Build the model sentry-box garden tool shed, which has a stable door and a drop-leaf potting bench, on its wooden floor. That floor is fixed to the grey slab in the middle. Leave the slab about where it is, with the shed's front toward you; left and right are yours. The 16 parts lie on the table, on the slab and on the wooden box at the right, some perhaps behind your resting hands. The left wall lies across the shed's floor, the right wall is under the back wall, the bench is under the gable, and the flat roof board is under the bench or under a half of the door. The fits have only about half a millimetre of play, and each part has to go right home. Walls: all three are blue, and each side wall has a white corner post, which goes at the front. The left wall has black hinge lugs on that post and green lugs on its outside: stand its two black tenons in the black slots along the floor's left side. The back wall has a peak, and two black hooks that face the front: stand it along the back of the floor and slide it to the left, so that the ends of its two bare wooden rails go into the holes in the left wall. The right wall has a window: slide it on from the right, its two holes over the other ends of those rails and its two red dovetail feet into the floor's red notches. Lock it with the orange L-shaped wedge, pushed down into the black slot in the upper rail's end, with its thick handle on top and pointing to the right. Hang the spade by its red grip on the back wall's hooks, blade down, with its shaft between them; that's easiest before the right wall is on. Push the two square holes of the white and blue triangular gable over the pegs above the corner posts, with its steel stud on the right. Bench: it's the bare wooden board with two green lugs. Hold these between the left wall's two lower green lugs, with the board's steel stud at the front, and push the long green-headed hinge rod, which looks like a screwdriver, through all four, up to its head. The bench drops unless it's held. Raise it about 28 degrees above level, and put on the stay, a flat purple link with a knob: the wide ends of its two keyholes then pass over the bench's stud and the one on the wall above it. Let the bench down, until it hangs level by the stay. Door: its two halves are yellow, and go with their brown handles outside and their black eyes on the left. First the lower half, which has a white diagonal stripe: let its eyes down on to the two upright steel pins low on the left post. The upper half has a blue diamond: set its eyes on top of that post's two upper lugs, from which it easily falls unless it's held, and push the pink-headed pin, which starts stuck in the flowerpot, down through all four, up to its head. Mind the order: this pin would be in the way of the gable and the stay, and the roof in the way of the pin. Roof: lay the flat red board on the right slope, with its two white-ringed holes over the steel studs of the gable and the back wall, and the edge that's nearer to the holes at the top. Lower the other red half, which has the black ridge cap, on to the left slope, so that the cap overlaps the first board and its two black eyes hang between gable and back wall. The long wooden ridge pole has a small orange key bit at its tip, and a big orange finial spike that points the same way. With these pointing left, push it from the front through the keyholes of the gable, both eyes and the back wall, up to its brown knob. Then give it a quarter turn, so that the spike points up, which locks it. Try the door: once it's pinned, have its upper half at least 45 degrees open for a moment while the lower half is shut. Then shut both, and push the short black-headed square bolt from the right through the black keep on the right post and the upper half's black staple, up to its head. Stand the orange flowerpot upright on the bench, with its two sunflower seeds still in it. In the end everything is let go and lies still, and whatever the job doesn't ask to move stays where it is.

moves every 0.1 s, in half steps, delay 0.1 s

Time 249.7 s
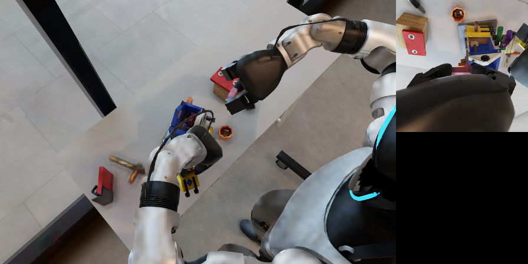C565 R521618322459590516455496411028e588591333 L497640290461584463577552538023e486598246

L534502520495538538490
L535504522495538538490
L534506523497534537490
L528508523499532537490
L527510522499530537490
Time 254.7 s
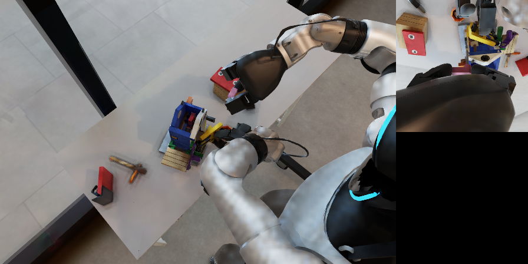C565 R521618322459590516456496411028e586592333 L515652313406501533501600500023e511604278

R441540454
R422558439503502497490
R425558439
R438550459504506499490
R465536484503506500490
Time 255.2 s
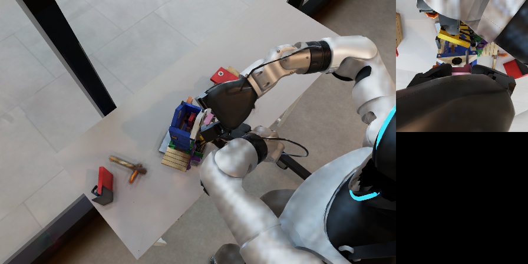C565 R508626311459590515458496409028e575598334 L515652313406501533500600500023e511604278

R483524497
R496512507
R499508501
R499506501
R500504503
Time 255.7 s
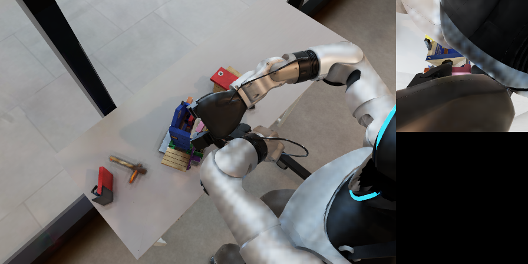C565 R504630308459590516456496410028e571601333 L515652313406500533500600500023e511604278

hold
hold
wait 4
R500504497
R500506497503498500490
R499508499
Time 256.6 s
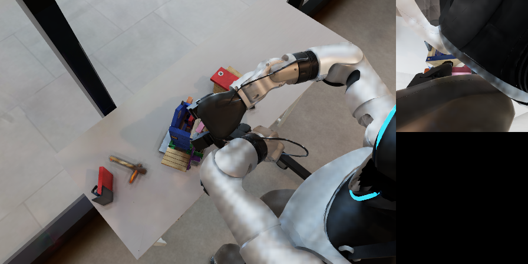C565 R504631308460590517456497410028e571601333 L515652313406500533500600500023e511604278

R500508500
R500508500
R500508500
R499512499
R499514499
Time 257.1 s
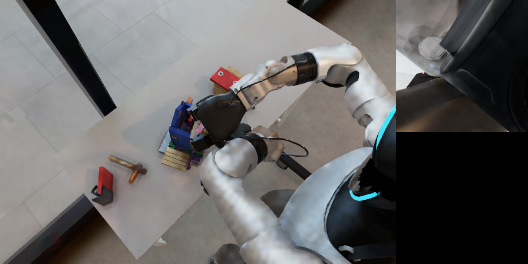C565 R504633308460590518456498410028e571602333 L515652313406500533500600500023e511604278

R499512499
R499512501
R499514501
R499512501
R499512501
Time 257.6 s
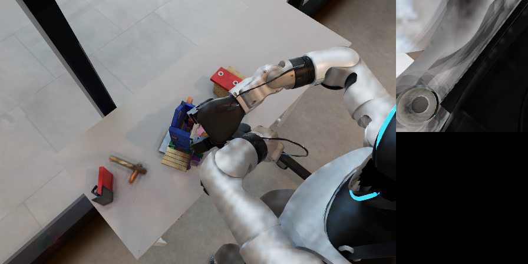C565 R504636308460590517457498410028e570604333 L515652313406500533500600500023e511604278

R499512501
R500512500
R499512501
R499514501
R497512500
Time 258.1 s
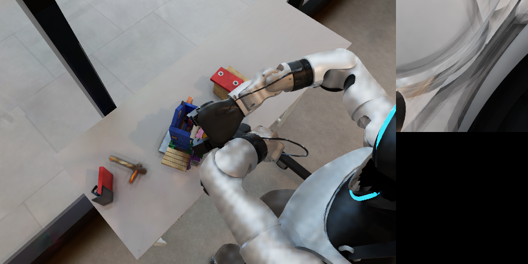C565 R504639308460590517457498410028e570605332 L515652313406500533500600500023e511604278

R499512501
R500514500
R500512500
R500506500
R499500499
